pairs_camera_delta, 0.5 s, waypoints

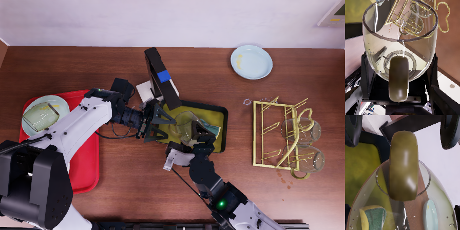R 54 60 587, -22 -72 66, 31 -69 -66, 92. L -14 43 575, 94 30 18, 34 -68 -65, 65. Camera 707, 0 -36 -93

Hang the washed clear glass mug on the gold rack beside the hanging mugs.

R: position x=-1 y=+0 z=+0 rotation rx=+0.3 ry=-0.4 rz=-0.2 grip=-41 | L: position x=-13 y=-4 z=-3 rotation rx=+0.0 ry=+0.4 rz=-0.3 grip=+1
